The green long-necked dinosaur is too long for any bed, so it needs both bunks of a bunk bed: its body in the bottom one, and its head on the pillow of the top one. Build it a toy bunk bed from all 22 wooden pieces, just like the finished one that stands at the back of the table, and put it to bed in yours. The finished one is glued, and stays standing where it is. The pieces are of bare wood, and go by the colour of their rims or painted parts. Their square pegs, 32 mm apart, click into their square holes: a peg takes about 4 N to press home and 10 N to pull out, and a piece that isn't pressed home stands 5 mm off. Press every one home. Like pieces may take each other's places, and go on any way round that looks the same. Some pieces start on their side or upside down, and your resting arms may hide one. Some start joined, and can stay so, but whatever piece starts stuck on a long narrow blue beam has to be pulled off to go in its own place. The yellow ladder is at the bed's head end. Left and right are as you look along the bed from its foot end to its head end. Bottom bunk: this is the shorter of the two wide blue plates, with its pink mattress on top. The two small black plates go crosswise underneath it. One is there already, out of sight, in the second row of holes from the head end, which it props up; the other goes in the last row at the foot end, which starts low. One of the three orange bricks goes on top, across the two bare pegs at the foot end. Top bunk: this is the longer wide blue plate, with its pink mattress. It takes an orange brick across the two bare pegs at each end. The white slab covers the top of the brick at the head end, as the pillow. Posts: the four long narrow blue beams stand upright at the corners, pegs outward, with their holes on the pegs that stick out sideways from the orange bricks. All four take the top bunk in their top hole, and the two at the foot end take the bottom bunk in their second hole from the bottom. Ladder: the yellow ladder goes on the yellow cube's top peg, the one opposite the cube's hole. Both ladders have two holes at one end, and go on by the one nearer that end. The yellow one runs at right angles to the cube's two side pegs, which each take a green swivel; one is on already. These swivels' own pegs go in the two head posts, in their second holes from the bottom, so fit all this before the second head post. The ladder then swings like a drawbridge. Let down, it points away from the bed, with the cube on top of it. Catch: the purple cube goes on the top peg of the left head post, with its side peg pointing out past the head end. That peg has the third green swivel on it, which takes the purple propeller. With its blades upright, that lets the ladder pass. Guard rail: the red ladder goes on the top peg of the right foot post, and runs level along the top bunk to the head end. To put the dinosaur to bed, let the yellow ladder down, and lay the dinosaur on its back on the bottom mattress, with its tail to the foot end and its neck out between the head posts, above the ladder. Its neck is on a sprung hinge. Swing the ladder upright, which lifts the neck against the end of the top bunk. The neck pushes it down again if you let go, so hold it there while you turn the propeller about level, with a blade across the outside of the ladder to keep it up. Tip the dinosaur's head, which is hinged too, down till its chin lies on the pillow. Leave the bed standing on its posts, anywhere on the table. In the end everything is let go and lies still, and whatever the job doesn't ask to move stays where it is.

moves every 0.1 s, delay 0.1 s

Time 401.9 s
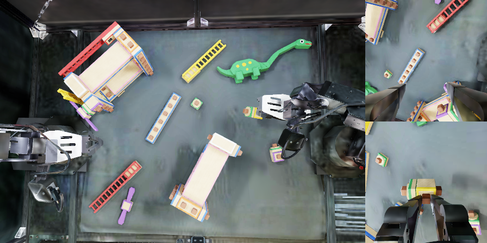C584 R548682274456590496590543492013 L437651251531595500595469502054

R473475501508495514490
R470471500510495516490
R474474500508496514490
R474472498508496514490
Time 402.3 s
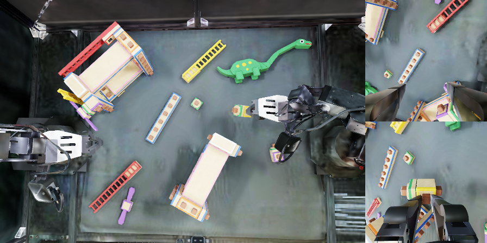C584 R541676274445584500584555501013 L437651251531595500595469502054

R472467498509495516490
R476470498508496514490
R476468497508496515490
R473465496510495517490
